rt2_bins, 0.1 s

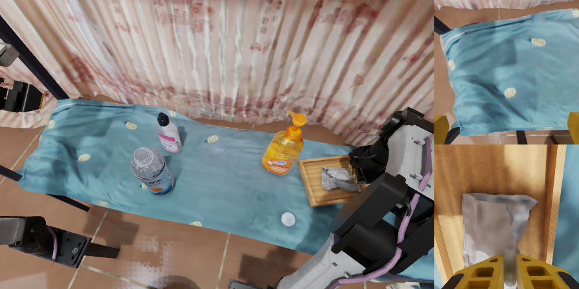R 384 -504 84, -1 -9 -100, -94 -35 4, 8. L 279 361 302, 47 1 -88, 0 -100 -1, 94. Camera 53 -167 702, 47 12 -87, 24 -97 0

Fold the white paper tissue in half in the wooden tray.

0 127 127 125 128 127 128 255 128 128 128 128 128 128 0
